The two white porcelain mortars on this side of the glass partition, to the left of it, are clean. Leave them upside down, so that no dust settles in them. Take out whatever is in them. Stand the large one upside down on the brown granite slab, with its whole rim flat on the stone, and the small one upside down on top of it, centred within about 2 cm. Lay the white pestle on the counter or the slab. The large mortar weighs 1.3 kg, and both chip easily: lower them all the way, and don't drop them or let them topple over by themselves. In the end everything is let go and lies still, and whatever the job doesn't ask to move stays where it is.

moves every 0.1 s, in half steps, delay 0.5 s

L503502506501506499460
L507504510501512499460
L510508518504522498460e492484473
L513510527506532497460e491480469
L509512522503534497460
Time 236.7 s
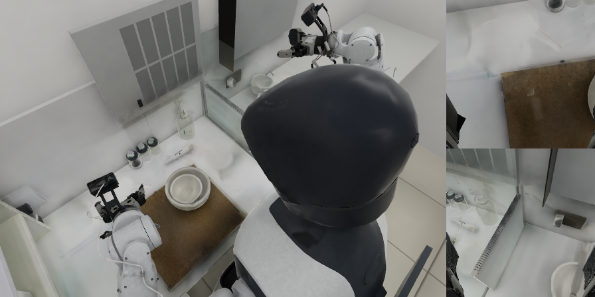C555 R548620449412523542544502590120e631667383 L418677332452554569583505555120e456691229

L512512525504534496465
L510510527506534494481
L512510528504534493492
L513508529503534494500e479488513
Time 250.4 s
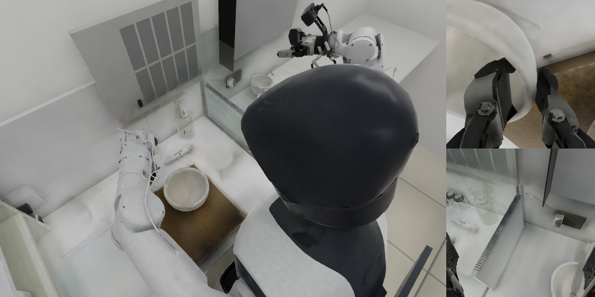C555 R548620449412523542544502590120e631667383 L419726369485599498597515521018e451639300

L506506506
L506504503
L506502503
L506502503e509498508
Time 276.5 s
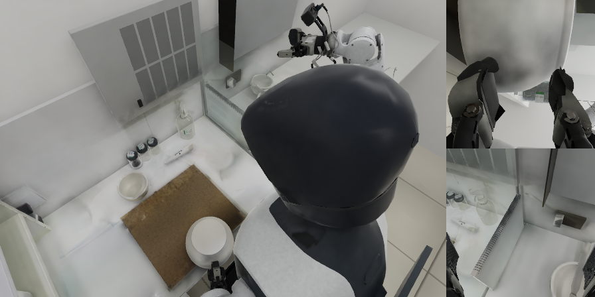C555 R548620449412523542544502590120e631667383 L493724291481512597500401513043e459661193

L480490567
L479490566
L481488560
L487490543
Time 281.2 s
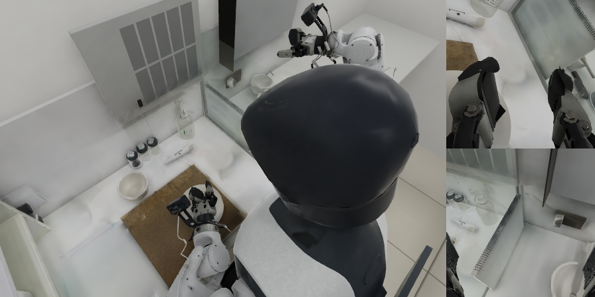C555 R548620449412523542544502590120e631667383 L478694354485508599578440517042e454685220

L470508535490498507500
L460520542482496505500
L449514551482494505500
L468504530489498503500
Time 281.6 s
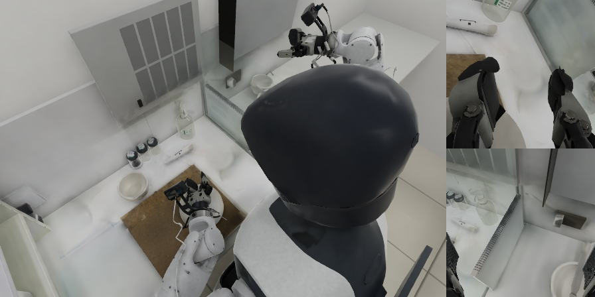C555 R548620449412523542544502590120e631667383 L472696363483515597582448522042e451687230

L461506523484498499500
L447520527474496495500
L450508524480496498500
L454508514476498496500
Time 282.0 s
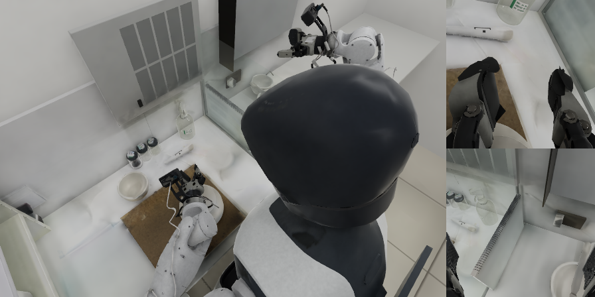C555 R548620449412523542544502590120e631667383 L465698371480525595584454529042e448686239

L448516508466500492500
L442508505466500492500
L442508500466500495500
L448512494465502497500
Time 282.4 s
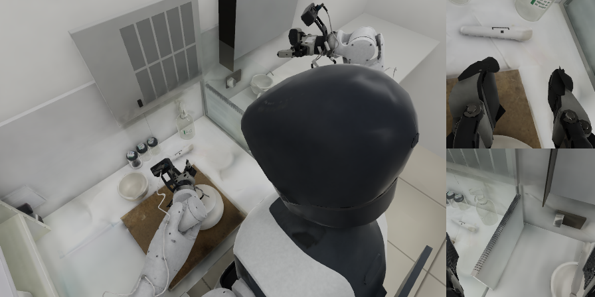C555 R548620449412523542544502590120e631667383 L457700376479538590582457537042e444682246

L449510490463502498500
L452510490462504499500
L456510491463506501500
L456510491465508505500
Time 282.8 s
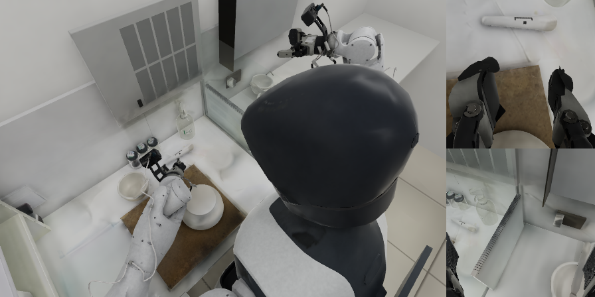C555 R548620449412523542544502590120e631667383 L448704377484561578580462546042e438673253

L457510490463508506500
L459512491465508508500
L457512492465510511500
L457516490465510511500
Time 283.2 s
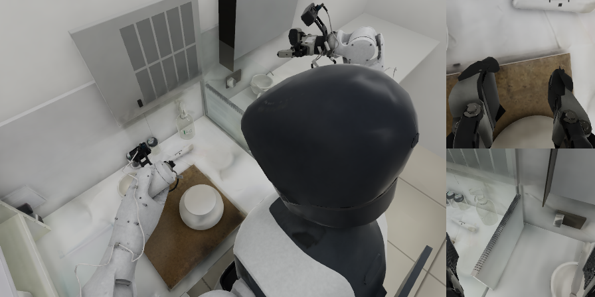C555 R548620449412523542544502590120e631667383 L439706374488580558581474552042e434661262

L462514491469510512500
L473510494480506509500
L480510495485506507500
L479514493485506507500
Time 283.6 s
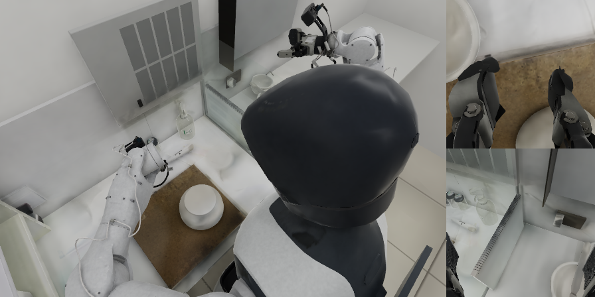C555 R548620449412523542544502590120e631667383 L432708373488591539585489551042e434652271

L481512493486506506500e512474525
L484510493487504505500e510472521
L480506495490504507500
L487510496492502506500
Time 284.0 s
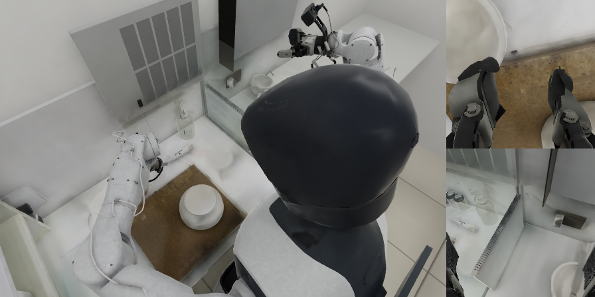C555 R548620449412523542544502590120e631667383 L426710372484596523589504545042e437645280

L487514496493502504500
L490514496493504504500
L491508495e506486508
L497506497e503486506
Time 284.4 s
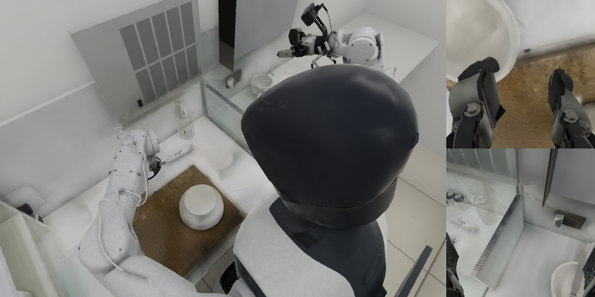C555 R548620449412523542544502590120e631667383 L423711371481597514591511541042e439642285

L491500497
L497504497
L499504499
L499504499
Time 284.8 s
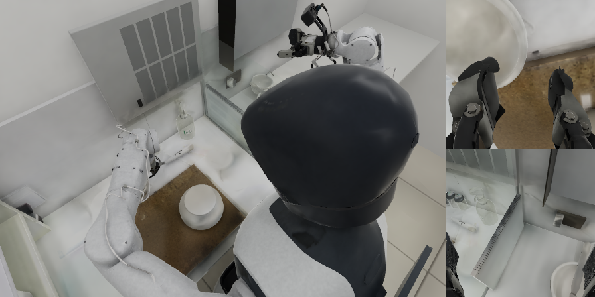C555 R548620449412523542544502590120e631667383 L422713371480597511591515538042e441641287

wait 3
L499510499
L496518499
L492534500
L489542503
L492532500
L494526500e507500510
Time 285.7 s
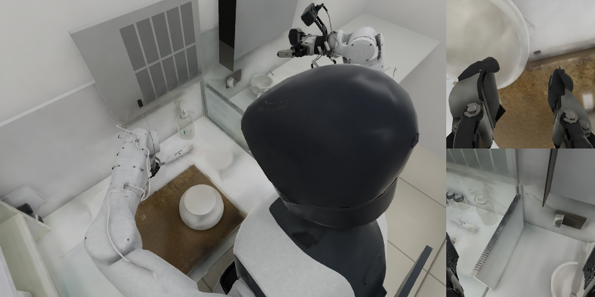C555 R548620449412523542544502590120e631667383 L421714371479597511591516538042e441640288

L493526502e509500511
L489522500
L494512500
L497512500
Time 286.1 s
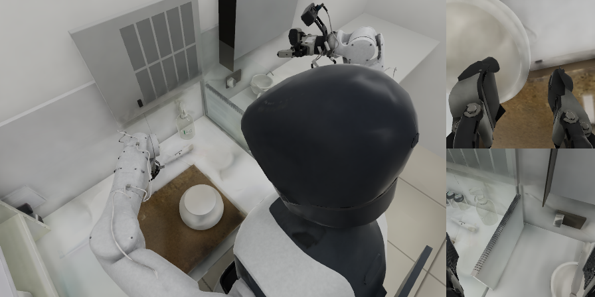C555 R548620449412523542544502590120e631667383 L420721371479597510591516538042e442643289

L496514502
L497516500
L497514500
L497510500
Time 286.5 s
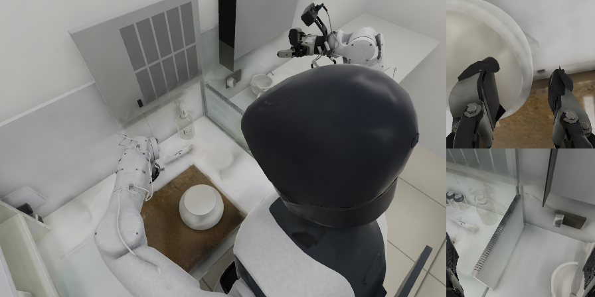C555 R548620449412523542544502590120e631667383 L418725372479597510591516538042e443644290

L497508500
L496510502
L497508500
hold
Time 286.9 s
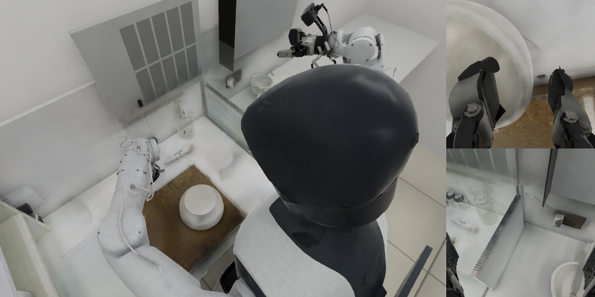C555 R548620449412523542544502590120e631667383 L418728372479597511591516538042e444645291

hold
hold
hold
L500500500500500500460
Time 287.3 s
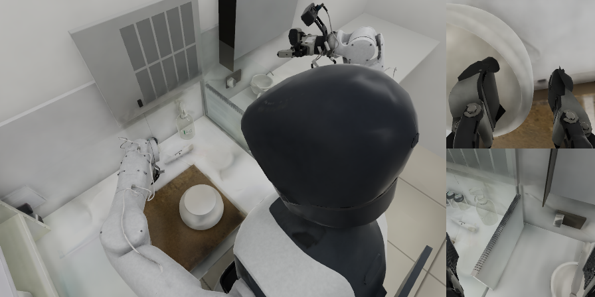C555 R548620449412523542544502590120e631667383 L418729372479597511591516538042e444646292

L500500500500500500460
L500500500500500500472
L500500500499500499482
L500500500499500499481
L500500500500500500481
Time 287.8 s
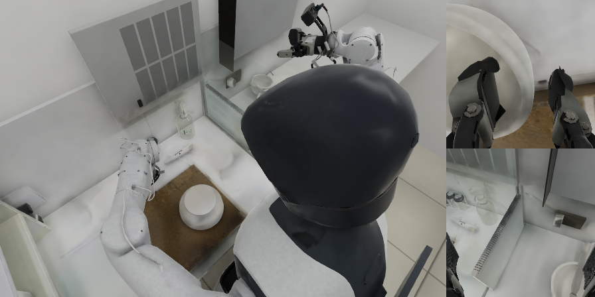C555 R548620449412523542544502590120e631667383 L417729372479597511591516538028e444646292

hold
hold
hold
hold
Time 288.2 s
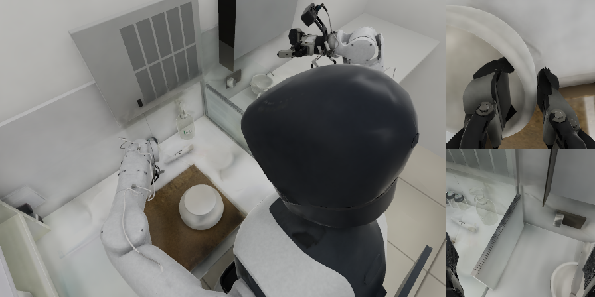C555 R548620449412523542544502590120e631667383 L417729372479597510591516538019e445646292

L501490501503496497490
L501480501504494496490
L502464507510488490490
L500450514518480487490
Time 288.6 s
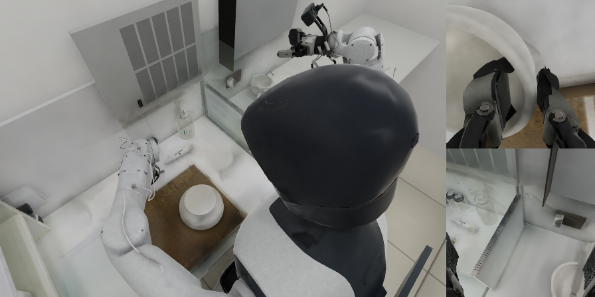C555 R548620449412523542544502590120e631667383 L417729372479597510591516538019e444646291

L499452518524476484490
L500460520527476484490
L502466518527476484490
L502470516527476484490
L503472517528476488490
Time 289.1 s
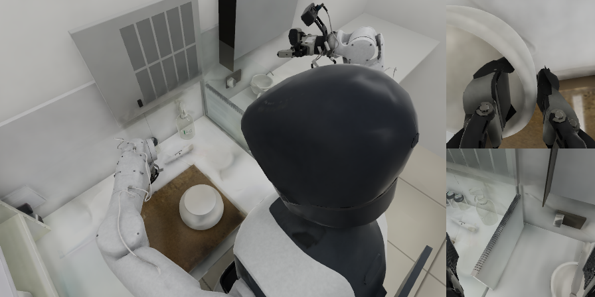C555 R548620449412523542544502590120e631667383 L419725372485598515588507547020e442646288

L503474517529476489490
L506474517529476489490
L503476517531476491490
L506476517531478494490
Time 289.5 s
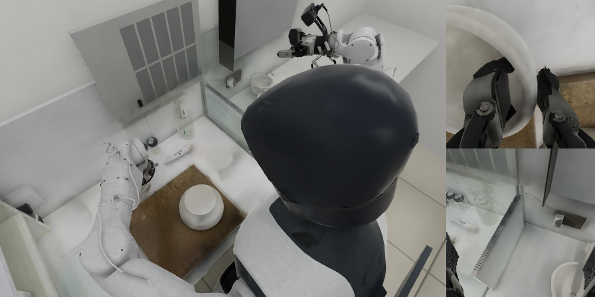C555 R548620449412523542544502590120e631667383 L419719375493595530578486561020e437647280

L505476515532478495490
L506476517534478496490
L505476515532478498490
L507476513531478499490e508540466
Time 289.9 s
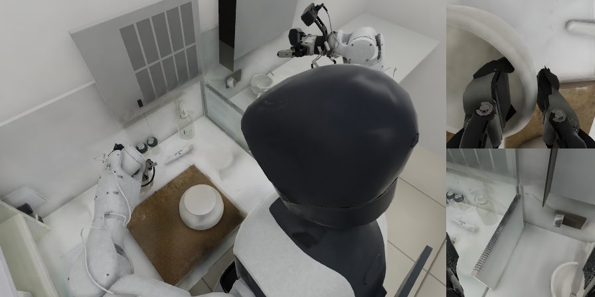C555 R548620449412523542544502590120e631667383 L420715378492587548564468569020e434653271

L504476510533478501490e509540467
L503476506531478502490
L504474504533478501490
L507472498531476499490
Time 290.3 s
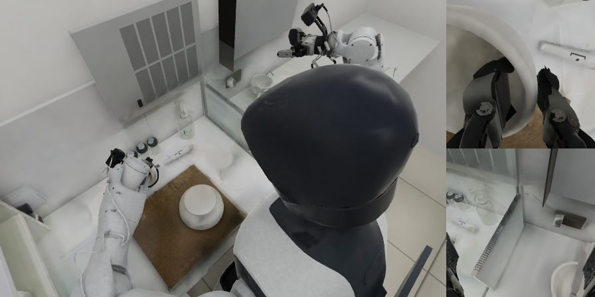C555 R548620449412523542544502590120e631667383 L421712381484575565552450570020e435662263

L510474496532476498490
L511474486531476494490
L507476476528476491490e526538467
L505476466528478485490e522530460
